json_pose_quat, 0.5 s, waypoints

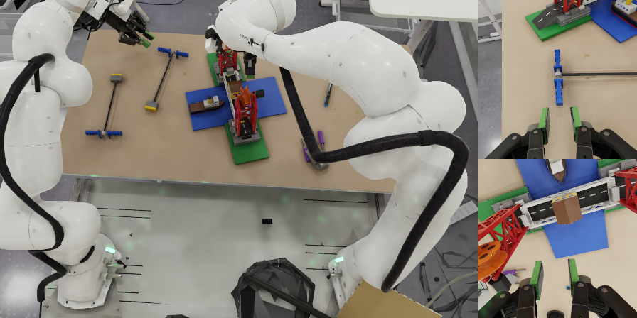R 494 -54 192, -5 -7 -100, 100 2 -5, 30. L 717 304 58, -16 -75 -64, -98 21 0, 27. Camera -224 -27 1051, 44 0 -90, 4 -100 2
{"right": {"position": [0.494, -0.054, 0.192], "rotation": [0.008, 0.700, 0.713, -0.044], "gripper": 0.030}, "left": {"position": [0.717, 0.304, 0.058], "rotation": [0.328, 0.571, -0.704, 0.266], "gripper": 0.027}}

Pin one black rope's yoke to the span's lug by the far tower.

{"right": {"position": [0.474, -0.114, 0.228], "rotation": [0.012, 0.808, 0.580, -0.102]}, "left": {"position": [0.718, 0.304, 0.058], "rotation": [0.328, 0.571, -0.704, 0.267]}}
